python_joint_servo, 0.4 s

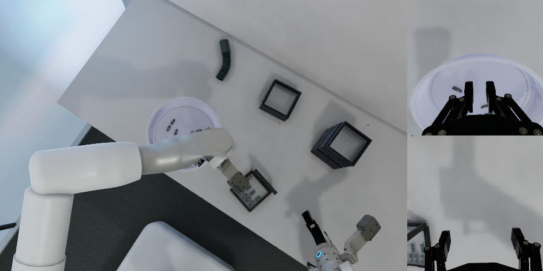R joints 52 54 -54 -105 143 27 -73, 469 -225 98, 36 12 -93, -30 -92 -24, 72. L joints -106 21 125 -76 -31 31 -65, 480 133 79, 1 4 -100, -97 23 0, 16. Camera 397 95 1158, 11 7 -99, 53 -85 0
right.servo_j([0.903, 0.938, -0.941, -1.832, 2.493, 0.473, -1.270])
right.gripper.move(0.072)
left.servo_j([-1.853, 0.373, 2.173, -1.322, -0.546, 0.544, -1.127])
left.gripper.move(0.016)

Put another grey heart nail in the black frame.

left.servo_j([-1.818, 0.394, 2.166, -1.214, -0.658, 0.713, -1.089])
